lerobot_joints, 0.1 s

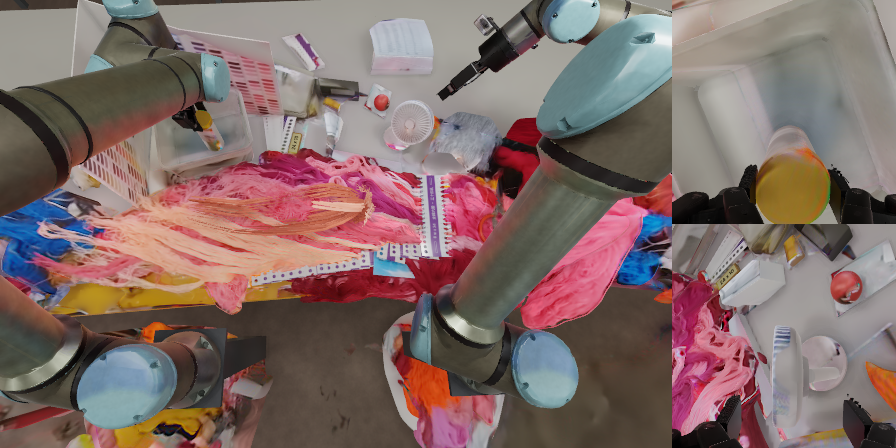R joints 68 -55 80 -91 -61 110, 649 -312 208, -13 58 -80, 63 -58 -52, 75. L joints 79 -65 100 -125 -90 86, 610 343 167, 0 0 -100, 99 -12 0, 53. Camera 76 17 856, 32 -4 -95, -3 -100 3
{"right_j1.pos": 67.6, "right_j2.pos": -55.4, "right_j3.pos": 79.9, "right_j4.pos": -90.9, "right_j5.pos": -60.8, "right_j6.pos": 110.2, "right_grip.pos": 86, "left_j1.pos": 78.9, "left_j2.pos": -65.2, "left_j3.pos": 100.4, "left_j4.pos": -125.3, "left_j5.pos": -90.3, "left_j6.pos": 86.2, "left_grip.pos": 61}

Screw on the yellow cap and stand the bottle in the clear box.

{"right_j1.pos": 67.9, "right_j2.pos": -55.4, "right_j3.pos": 81.1, "right_j4.pos": -92.4, "right_j5.pos": -60.7, "right_j6.pos": 110.6, "right_grip.pos": 85, "left_j1.pos": 78.9, "left_j2.pos": -65.3, "left_j3.pos": 100.6, "left_j4.pos": -125.3, "left_j5.pos": -90.3, "left_j6.pos": 86.1, "left_grip.pos": 85}
